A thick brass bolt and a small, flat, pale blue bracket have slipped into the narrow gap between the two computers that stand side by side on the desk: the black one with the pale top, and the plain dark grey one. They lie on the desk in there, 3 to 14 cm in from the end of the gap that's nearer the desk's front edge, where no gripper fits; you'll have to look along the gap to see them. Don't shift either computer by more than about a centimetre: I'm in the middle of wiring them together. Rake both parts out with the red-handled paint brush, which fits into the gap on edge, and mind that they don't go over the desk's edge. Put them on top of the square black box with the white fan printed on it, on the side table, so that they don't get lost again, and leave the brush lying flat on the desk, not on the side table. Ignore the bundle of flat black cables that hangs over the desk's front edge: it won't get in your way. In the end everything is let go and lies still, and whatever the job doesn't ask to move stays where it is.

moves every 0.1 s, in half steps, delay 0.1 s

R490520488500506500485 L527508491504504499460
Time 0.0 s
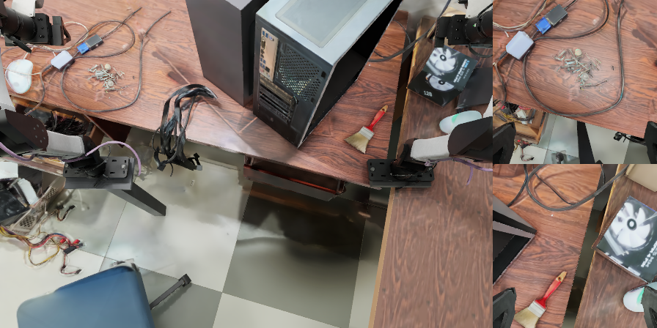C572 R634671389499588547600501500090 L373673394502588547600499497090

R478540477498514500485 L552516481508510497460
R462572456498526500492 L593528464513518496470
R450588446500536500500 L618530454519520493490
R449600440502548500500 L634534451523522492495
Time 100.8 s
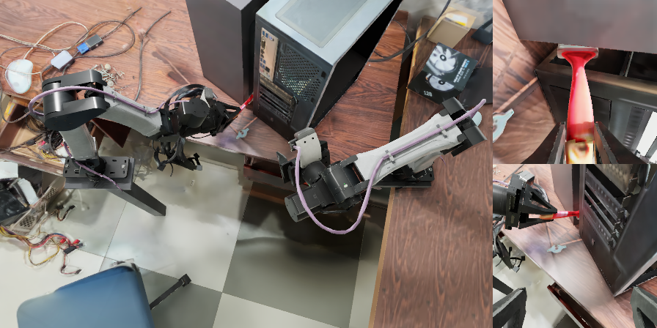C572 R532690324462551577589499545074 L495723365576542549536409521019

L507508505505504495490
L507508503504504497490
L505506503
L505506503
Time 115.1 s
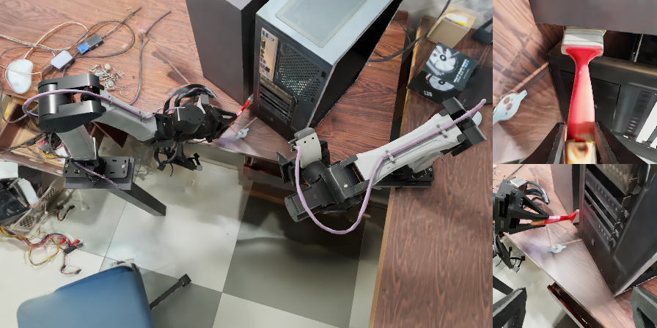C572 R532690324462551577589499545074 L492724360578543546535410525020

L506496497
L504496497
L504496497
L504496497
L504482497
L502468498
L507466495498504498490
L513466492497506496490
L513476494497504494490
L511484494499502492490
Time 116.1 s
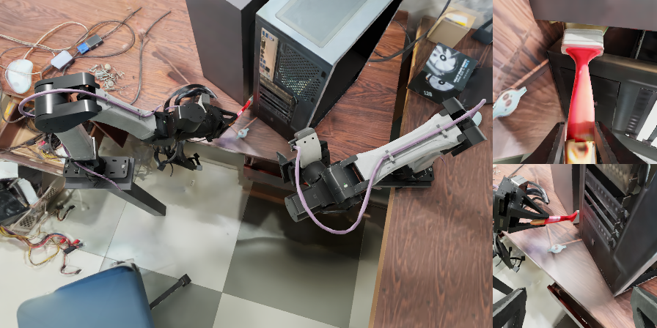C572 R532690324462551577589499545074 L493723359578546543538411526020

L510490496501502492490
L508494497501500492490
L506500499501500492490
L504506499501500494490
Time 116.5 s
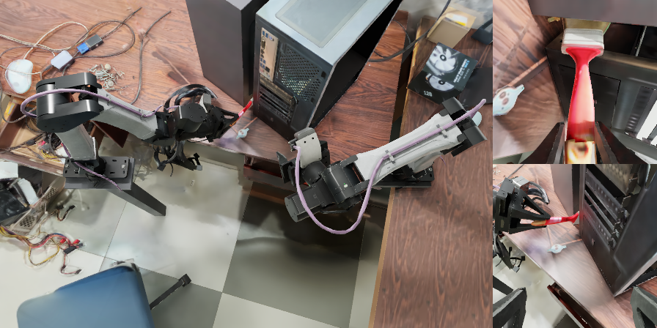C572 R532690324462551577589499545074 L494723359579544543536410526020

L500504500
hold
L496502499
L496502499
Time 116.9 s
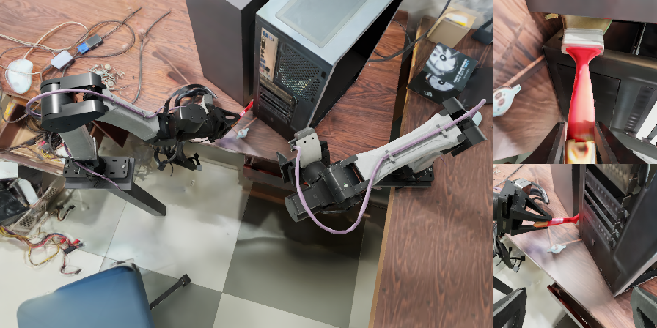C572 R532690324462551577589499545074 L495724359580543543535410526020

L496502499
L496500501
L494500501
L496500503
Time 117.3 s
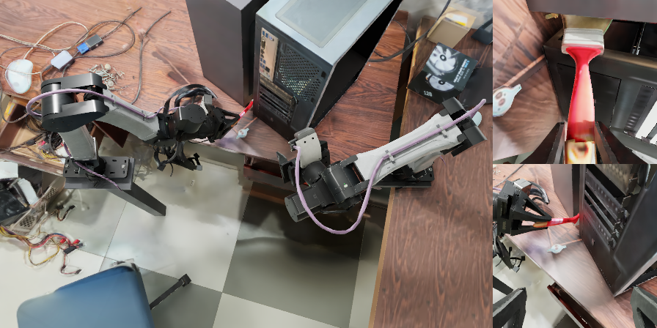C572 R532690324462551577589499545074 L495724359580542543534410526020

L496500503
L496500503
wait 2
L496500503
L492504503502498500490
L490508502506498497490
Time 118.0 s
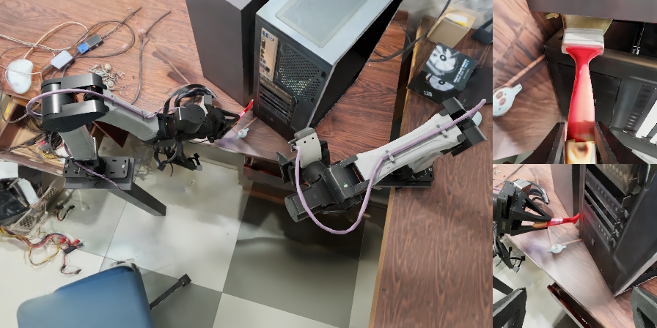C572 R532690324462551577589499545074 L494724359580542542534409525020

L486510502508498497490
L488512502510498496490
L488514504512498496490
L488516504512496496490
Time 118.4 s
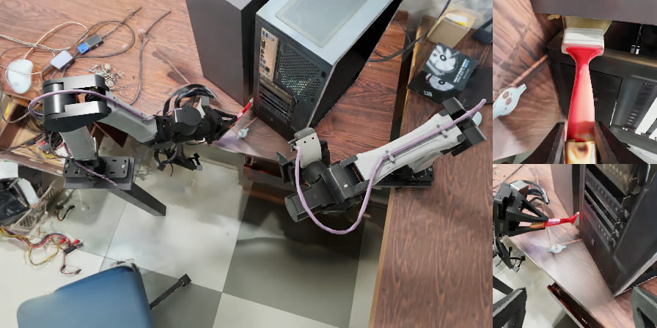C572 R532690324462551577589499545074 L492725358582539543531408523020

L490512504512494498490
L495510505511490502490
L497508507509486505490
L499506508507484505490
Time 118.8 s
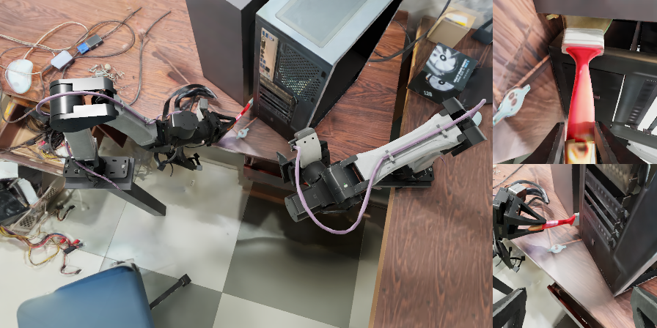C572 R532690324462551577589499545074 L492726357582536545530407521020

L502504510507482505490
L504504512505480505490
L504504512503480506490
L502504514503478506490
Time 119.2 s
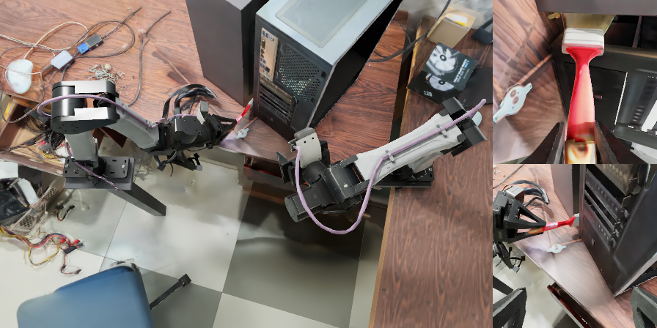C572 R532690324462551577589499545074 L493727356579537549531407520020

L499504516503482504490
L497504517503484504490
L495504517503486504490
L496504515502490502490
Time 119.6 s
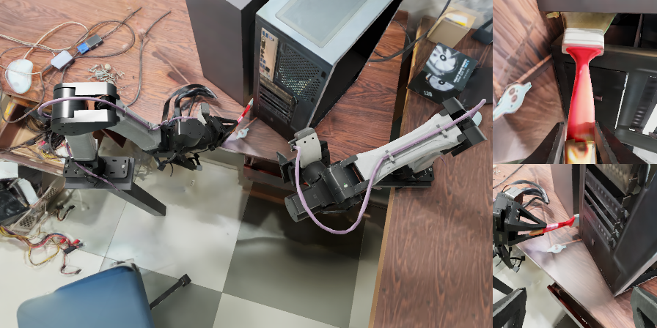C572 R532690324462551577589499545074 L493727355578537551531407521020

L496504515502490502490
L496504515502492502490
L498502511502492502490
L497502507
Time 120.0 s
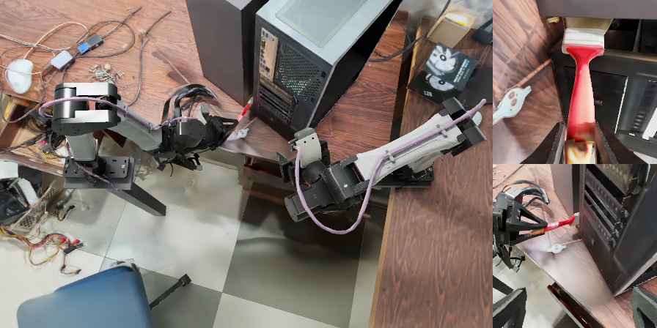C572 R532690324462551577589499545074 L493727357576537554530407521020

L499502504
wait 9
L502498502498500500490
L507494503494498501490
L511494502492498501490
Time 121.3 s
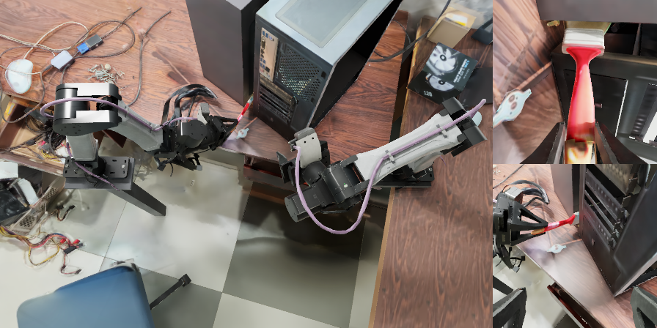C572 R532690324462551577589499545074 L494727357575537555530407522020

L510492500490498500490
L509494494491498497490
L511494490491498497490
L512496486493498497490
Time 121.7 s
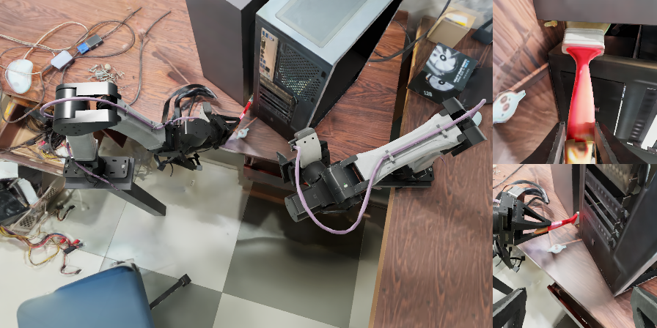C572 R532690324462551577589499545074 L495726358573539556530408525020

L513498484493498497490
L511498484495502497490
L508498485495504497490
L506498485495504497490
